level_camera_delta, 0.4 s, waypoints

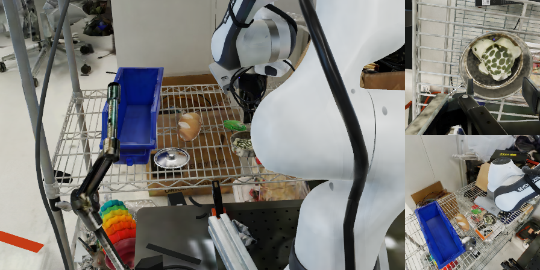R 128 634 1053, 2 100 0, -24 0 97, 56. Camera 713, 0 53 85, 100 0 0

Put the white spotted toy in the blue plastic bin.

R497517512500497503501
